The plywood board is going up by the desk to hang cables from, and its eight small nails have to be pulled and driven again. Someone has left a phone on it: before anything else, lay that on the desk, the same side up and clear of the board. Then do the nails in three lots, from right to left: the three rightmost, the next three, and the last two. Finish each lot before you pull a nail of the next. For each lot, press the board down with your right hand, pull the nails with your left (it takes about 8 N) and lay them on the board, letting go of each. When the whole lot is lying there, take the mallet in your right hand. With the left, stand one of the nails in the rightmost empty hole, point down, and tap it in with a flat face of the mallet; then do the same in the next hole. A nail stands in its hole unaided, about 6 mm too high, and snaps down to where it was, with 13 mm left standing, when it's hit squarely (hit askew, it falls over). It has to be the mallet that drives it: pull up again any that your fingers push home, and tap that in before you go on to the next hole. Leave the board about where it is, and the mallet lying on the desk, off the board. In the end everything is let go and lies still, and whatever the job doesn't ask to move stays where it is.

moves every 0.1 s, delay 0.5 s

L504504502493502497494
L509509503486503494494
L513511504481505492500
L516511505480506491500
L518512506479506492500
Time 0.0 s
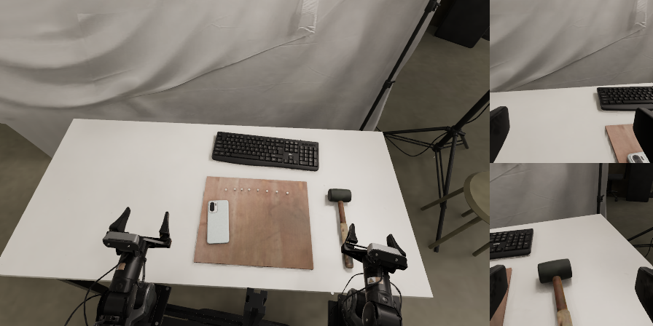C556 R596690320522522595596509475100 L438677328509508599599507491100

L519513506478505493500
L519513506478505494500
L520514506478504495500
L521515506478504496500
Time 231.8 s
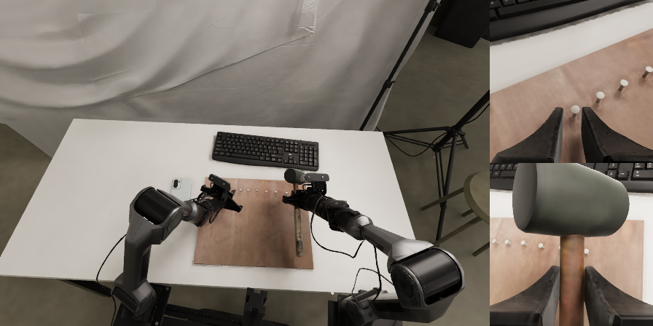C556 R553710360475571566596525510019 L493730375541562567585500448014

R543509500498509482490
R545512500496509479490
R549516499494509476490
R551521498492509473490
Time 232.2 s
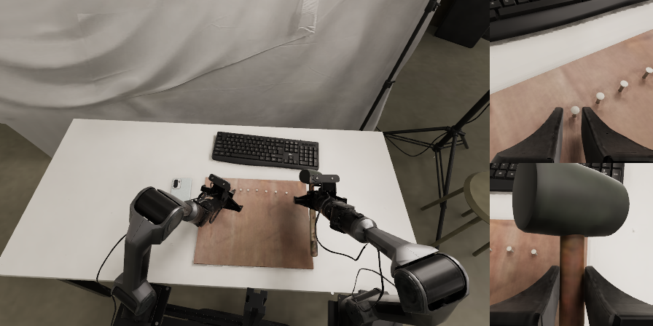C556 R567711360494574567600508500019 L494730375541562567585500448014

R551521499491508472490
R547520500491506471490
R541517502491504473490
R532510503494503478490
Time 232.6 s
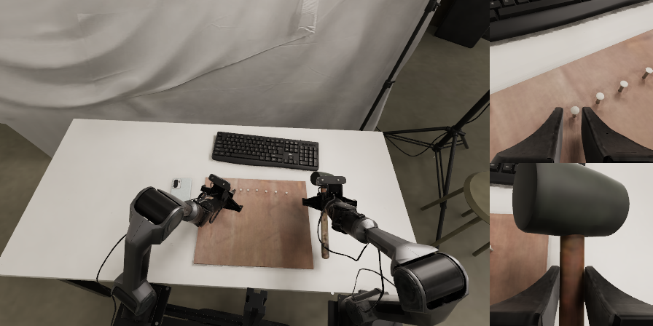C556 R577714358510576564599493493019 L494730375541562567585500448014

R526508503495502480490
R523508503495501481490
R522507504495501481490
R520505504496501483490
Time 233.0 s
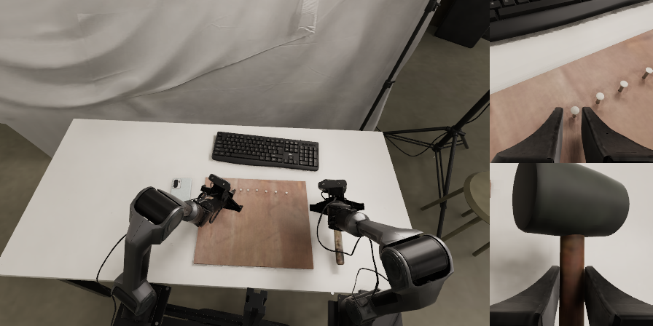C556 R589722356533578553594467491019 L494730375541562567585500448014

R518501504498501485490
R516501503499501488490
R514502503500501490490
R513503504501501491490
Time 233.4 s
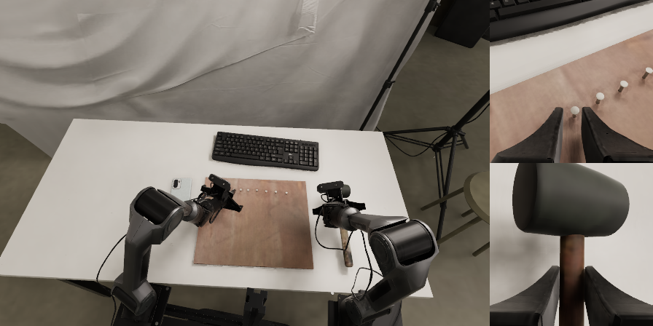C556 R592726356541578548590457493019 L494730375541562567585500448014

R513503504502501492490
R513501503502502492490
R513499502501502492490
R513498501501502492490
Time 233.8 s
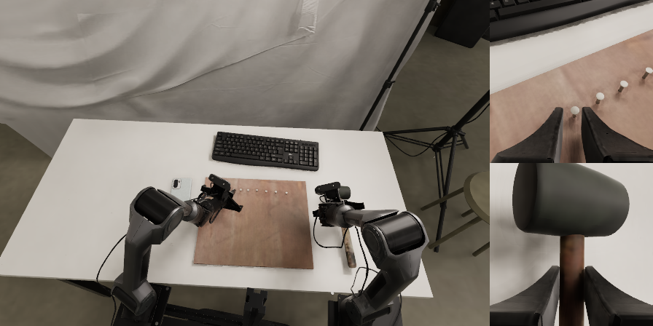C556 R593728356545577545587451496019 L494730375541562567585500448014

R513497501501501492490
R513497501501501492490
R513497501501501492490
R512497501501502493490
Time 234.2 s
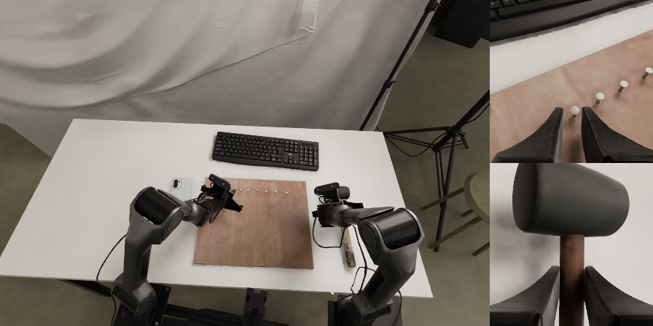C556 R593729356545577546587451496019 L494730375541562567585500448014

R509497500501502495490
R506497500500501497490
R503498500
hold
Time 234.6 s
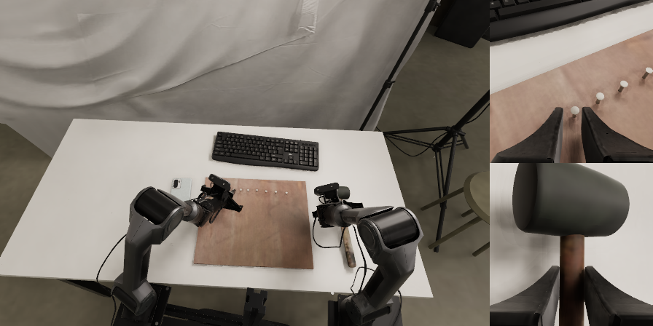C556 R594729357547576546586449496019 L494730375541562567585500448014

hold
hold
R500505500
R499509500
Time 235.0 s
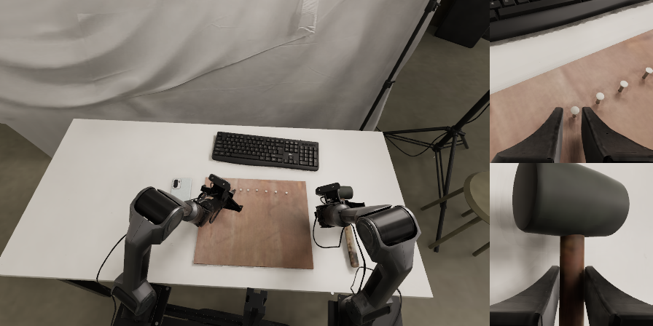C556 R596729356551573545584446495019 L494730375541562567585500448014

R499511500
R500508500
R500508499
R500509499
R500509498
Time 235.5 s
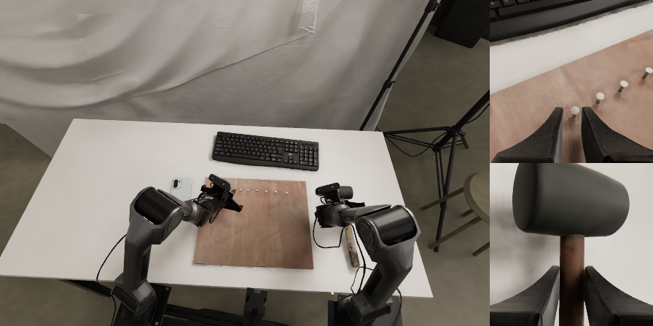C556 R596730357551573545583445496019 L494730375541562567585500448014

R500510498
R500510497
R500508497501502502490
R499506497501503502490
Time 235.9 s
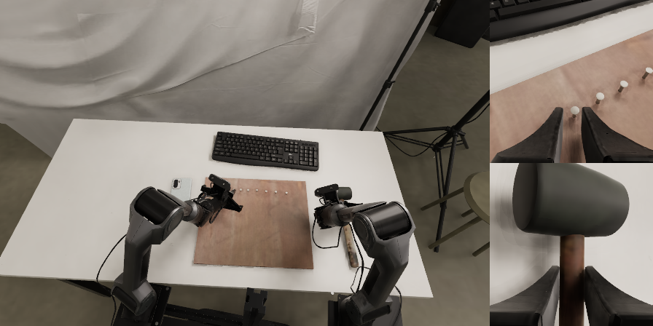C556 R596732357551573546583444496019 L494730375541562567585500448014

R499505497501503503490
R500505497501503503490
R500505497501503503490
R500505497501503503490
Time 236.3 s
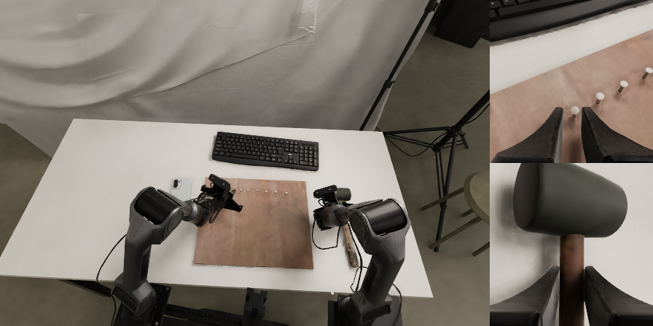C556 R596734357551572546582443498019 L494730375541562567585500448014

R500505497500504503490
R499504497500503503490
R499504497500503503490
R499504498500503502490
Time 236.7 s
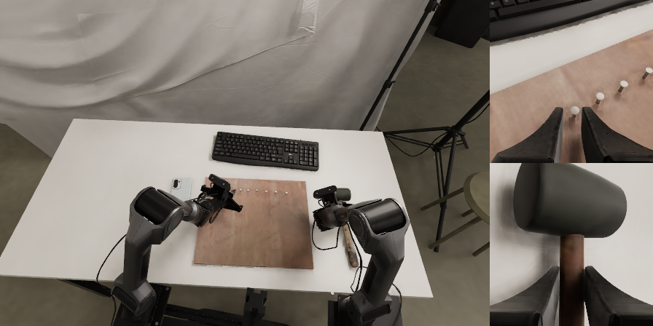C556 R596734357551572547582443498019 L494730375541562567585500448014

R499504498500503502514
R499504498500502502514
R499503498499502502511
R499500500498497499500
R500499501498496498500
R500498501498496498500
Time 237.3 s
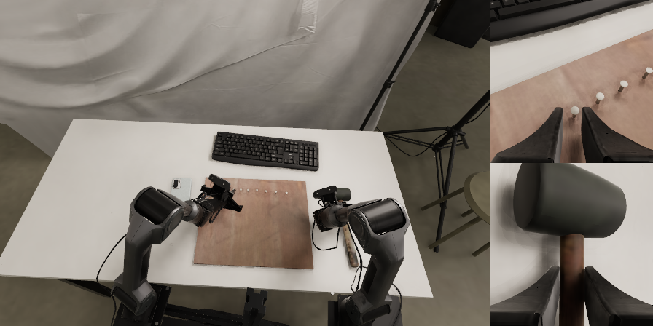C556 R596734357551572547582443496021 L494730375541562567585500448014

R495488496499496498500 L503503502
R490478492499497498500 L505506504
R486467487 L505507504
R486462483 L503507503
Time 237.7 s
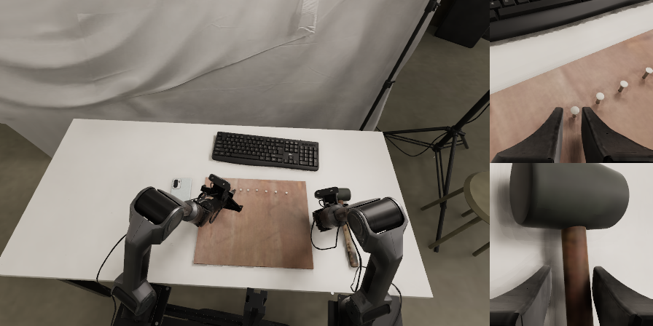C556 R596735356551573545584447491032 L494730375541562567585500448014

R490465483 L502506502
R485479487496499506468 L501503502
R479491491493497514468
R467498493492493518484
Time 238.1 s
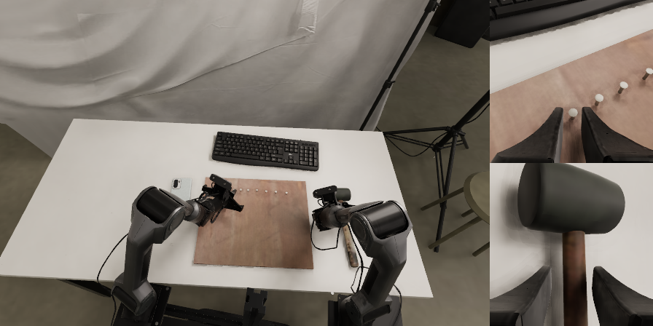C556 R593730356550573546584446495032 L495732376541562567585500448014

R459501494492489520500
R454502494494486519500
R452502495495485518500
R463500497498488513500
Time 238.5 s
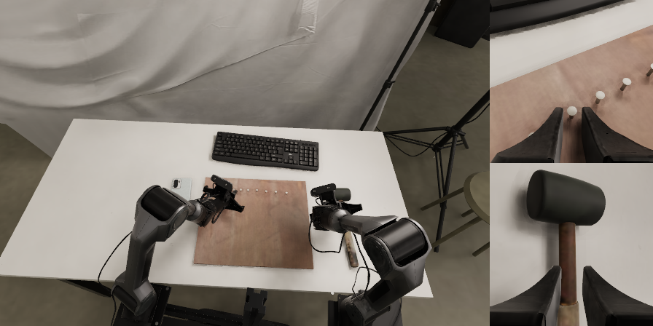C556 R588722351546577544587450498000 L495734376541562567585500448014

R462499497499487512500
R457499497499486512500
R460499497499487511500
R458499496500486511500
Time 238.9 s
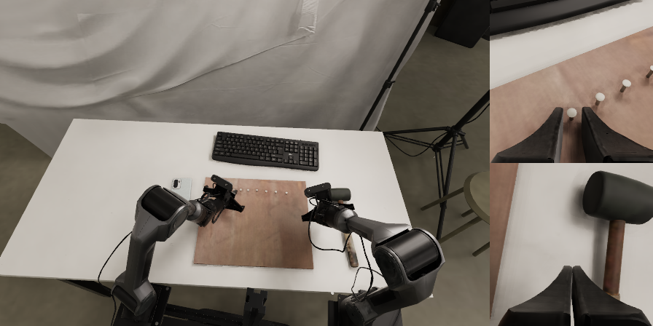C556 R576724350523588541594469512000 L495733376541562567585500448014

R455499496501485511500
R458499497501486510500
R456500496502485510500
R454502495503485509500
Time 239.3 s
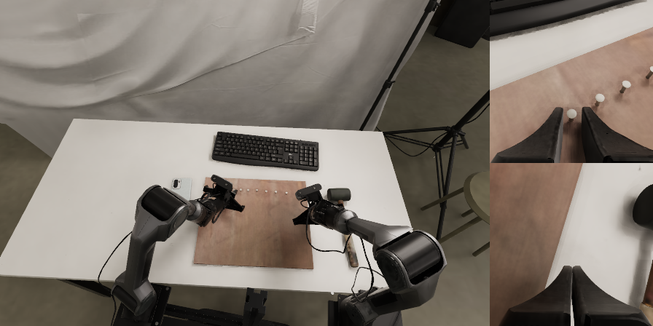C556 R564726349508591540595481526000 L495733376541562567585500448014

R455502495503485508500
R454502495504485508500
R453502495505484509500
R455501495505485509500
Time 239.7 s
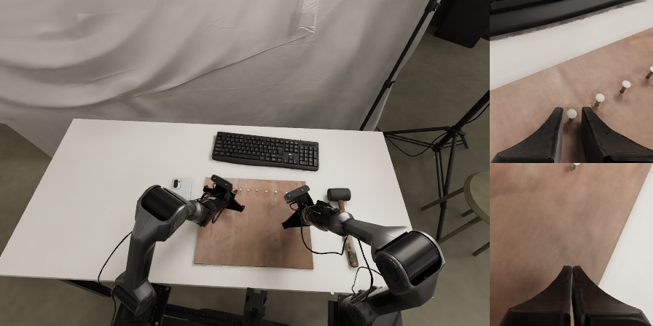C556 R552726348492591540591490540000 L495733376541562567585500448014

R453500495507485510500
R452500495508484512500
R462500496507488510500
R483509492502493503500
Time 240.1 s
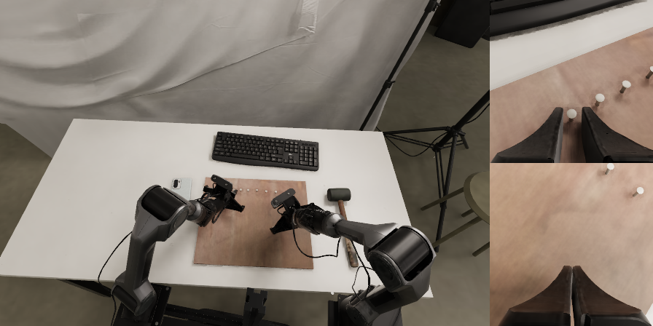C556 R538728347478589541584496554000 L495733376541562567585500448014

R503519487496498496500
R511523485494500493500
R513522484494500493500
R512520484494500493500
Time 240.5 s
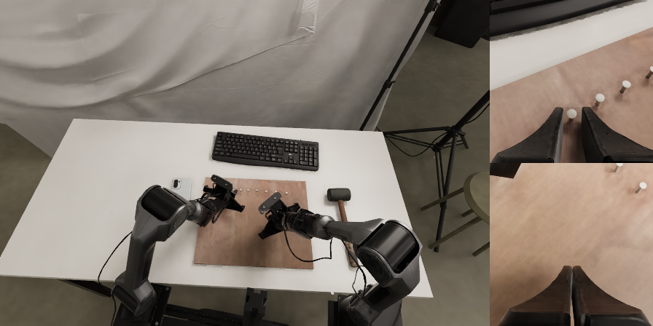C556 R524728347462583542574499567000 L495733376541562567585500448014

R512518485494500494500
R513519484494500493500
R514519484494500493500
R512515486495500494500
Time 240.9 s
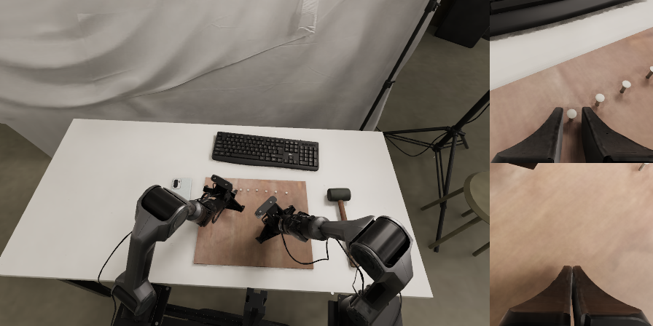C556 R525733344465586538573499569000 L495733376541562567585500448014

R513516484495500494500
R515518482494500493500
R516520481493500493500
R517521480493500492500
